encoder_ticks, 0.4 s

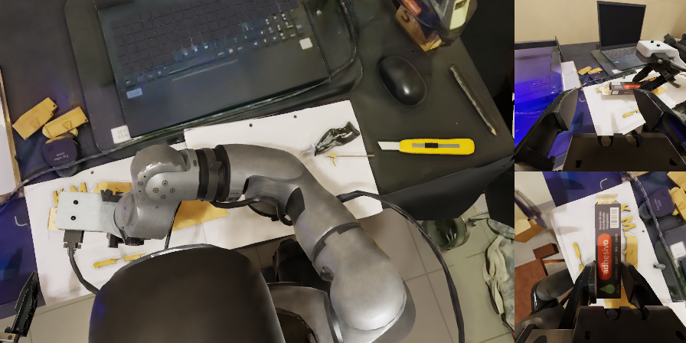R joints -76 2 48 9 97 78 -49, 205 142 67, 17 46 -87, 94 -33 0, 32. L joints 18 20 75 -40 -22 46 -80, 161 277 148, 88 -38 -28, -38 -92 4, 80. Camera 72 -39 736, 21 -7 -97, -28 -96 0
1188,2076,2594,2151,3149,2941,1495,32,2251,2271,2901,1591,1795,2576,1133,80

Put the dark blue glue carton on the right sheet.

1201,2043,2582,2112,3177,2964,1489,29,2251,2271,2901,1591,1795,2576,1133,80
